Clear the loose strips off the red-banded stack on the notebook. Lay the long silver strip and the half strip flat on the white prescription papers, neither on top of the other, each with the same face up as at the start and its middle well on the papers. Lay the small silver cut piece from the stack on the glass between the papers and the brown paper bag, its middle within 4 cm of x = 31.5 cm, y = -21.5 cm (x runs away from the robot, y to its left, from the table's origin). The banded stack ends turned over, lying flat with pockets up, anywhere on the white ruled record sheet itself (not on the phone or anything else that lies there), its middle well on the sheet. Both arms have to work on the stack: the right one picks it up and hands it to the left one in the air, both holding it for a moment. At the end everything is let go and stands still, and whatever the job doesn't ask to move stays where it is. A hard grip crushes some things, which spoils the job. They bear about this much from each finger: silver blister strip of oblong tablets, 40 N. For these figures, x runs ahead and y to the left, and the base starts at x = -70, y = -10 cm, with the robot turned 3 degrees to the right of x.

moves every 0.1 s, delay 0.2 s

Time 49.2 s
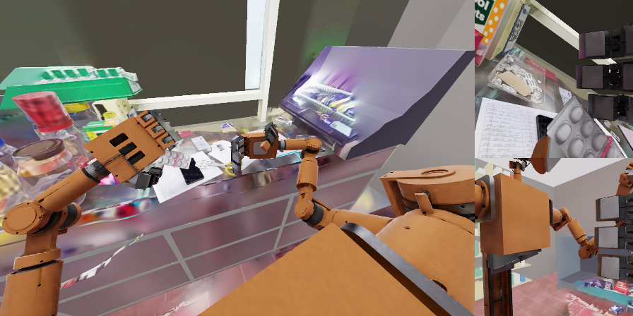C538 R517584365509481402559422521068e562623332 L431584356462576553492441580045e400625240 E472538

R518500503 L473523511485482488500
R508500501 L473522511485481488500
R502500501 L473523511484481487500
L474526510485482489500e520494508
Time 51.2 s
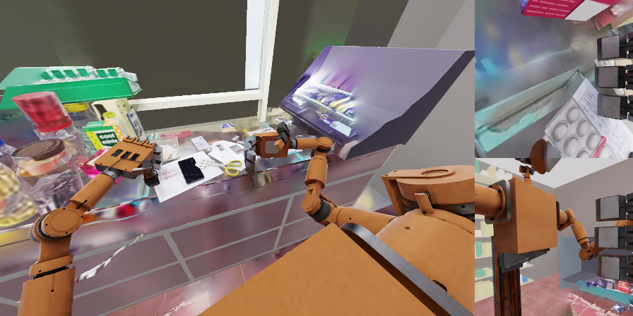C538 R528584367509480402559422521068e569623336 L410615365487599494433496574072e407628238 E472538

hold
L500495500
L500490500
L503479499
L507470498
L520468493e510491511
L531471489e513493507
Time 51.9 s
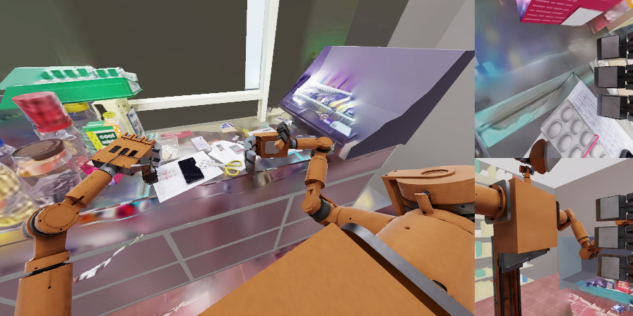C538 R528584367509480402559422521068e569623336 L410612364487599494433496574071e408626240 E472538

L531477488
L531477489
L523483492
L514490495e497497503
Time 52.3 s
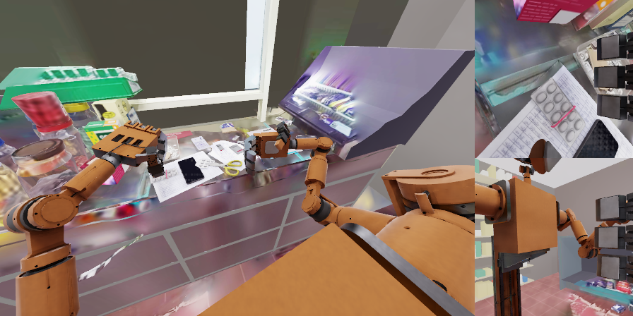C538 R528584367509480402559422521068e569623336 L422597360487599494433496574071e415623244 E472538

L506496498e490499502
hold
hold
hold
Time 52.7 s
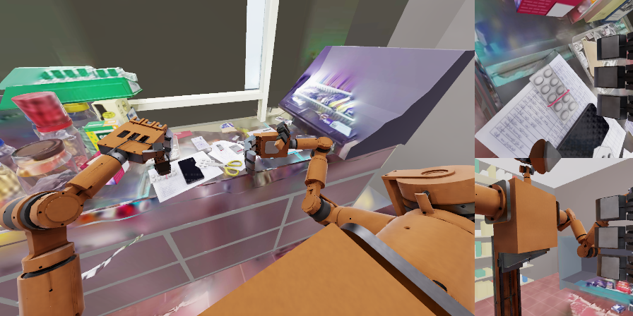C538 R528584367509480402559422521068e569623336 L429594358488599494434496575071e417621245 E472538

hold
hold
hold
hold
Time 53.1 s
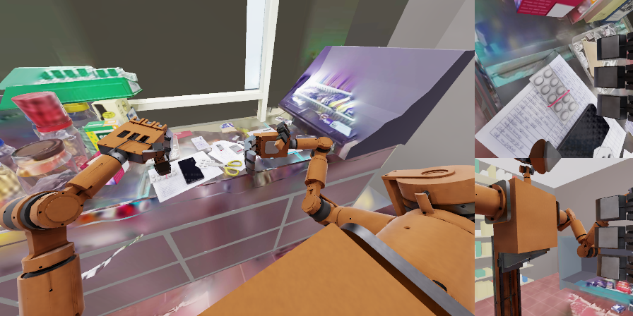C538 R528584367509480402559422521068e569623336 L429594358488599494434496575071e417621245 E472538

hold
hold
hold
hold
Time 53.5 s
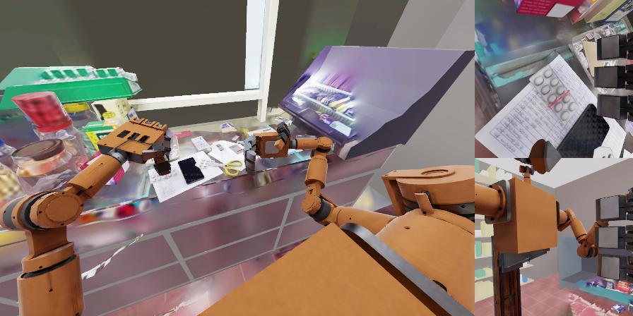C538 R528584367509480402559422521068e569623336 L429594358488599494433496575071e417621245 E472538

hold
hold
hold
hold
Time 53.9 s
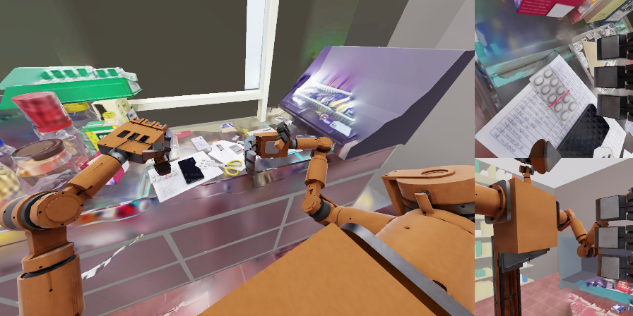C538 R528584367509480402559422521068e569623336 L428594358488599494433496575071e417621245 E472538

done
